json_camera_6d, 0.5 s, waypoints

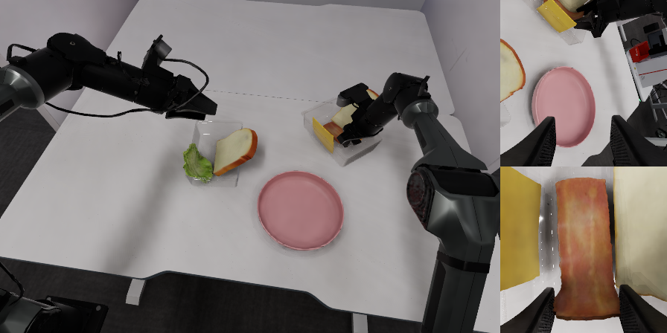R 275 -77 784, -13 34 93, 86 -43 28, 46. L -85 -106 548, 83 24 51, 53 -7 -84, 39. Camera 674, 0 -55 -84
{"right": {"position": [0.275, -0.077, 0.784], "rotation": [-0.492, -0.839, 0.232, 0.860, -0.428, 0.278], "gripper": 0.046}, "left": {"position": [-0.085, -0.106, 0.548], "rotation": [0.166, -0.969, 0.183, 0.534, -0.068, -0.843], "gripper": 0.039}}

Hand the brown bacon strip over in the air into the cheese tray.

{"right": {"position": [0.273, -0.070, 0.790], "rotation": [-0.495, -0.835, 0.241, 0.857, -0.425, 0.289], "gripper": 0.031}, "left": {"position": [-0.085, -0.106, 0.548], "rotation": [0.165, -0.969, 0.181, 0.534, -0.066, -0.843], "gripper": 0.040}}
